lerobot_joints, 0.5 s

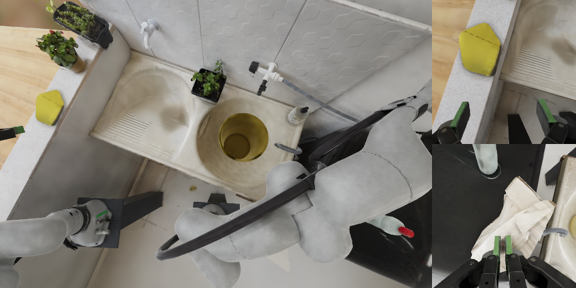R joints -49 45 -20 -45 -3 78 122, 295 -935 333, -34 3 -94, 9 100 0, 10. L joints 5 -62 5 -160 1 126 12, 351 359 395, 48 0 -88, -1 -100 -1, 91. Camera 232 -336 929, 16 3 -99, 4 -100 -2
{"right_j1.pos": -49.4, "right_j2.pos": 45.1, "right_j3.pos": -19.6, "right_j4.pos": -44.7, "right_j5.pos": -3.4, "right_j6.pos": 77.8, "right_j7.pos": 121.6, "right_grip.pos": 11, "left_j1.pos": 5.4, "left_j2.pos": -62.0, "left_j3.pos": 5.4, "left_j4.pos": -159.8, "left_j5.pos": 0.7, "left_j6.pos": 126.4, "left_j7.pos": 11.6, "left_grip.pos": 100}

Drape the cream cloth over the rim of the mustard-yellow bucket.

{"right_j1.pos": -48.7, "right_j2.pos": 44.2, "right_j3.pos": -20.4, "right_j4.pos": -46.2, "right_j5.pos": -3.3, "right_j6.pos": 77.9, "right_j7.pos": 121.4, "right_grip.pos": 0, "left_j1.pos": 5.4, "left_j2.pos": -62.0, "left_j3.pos": 5.4, "left_j4.pos": -159.8, "left_j5.pos": 0.7, "left_j6.pos": 126.4, "left_j7.pos": 11.6, "left_grip.pos": 100}
